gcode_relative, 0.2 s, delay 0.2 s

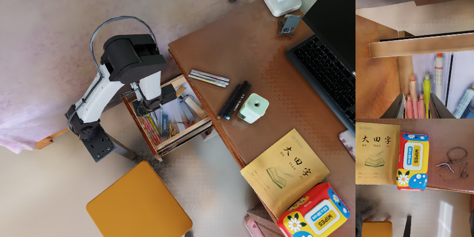R 275 -350 331, 52 0 -86, 2 -100 1, 98. L 210 331 -162, -10 33 -94, 97 -19 -17, 24. Camera 137 -5 786, 16 21 -96, 79 -61 0

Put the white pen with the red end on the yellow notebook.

T2 G91 G1 X-0.8 Y0.5 Z-4.7 A-0.1 B0.3 C0.0 S23.7
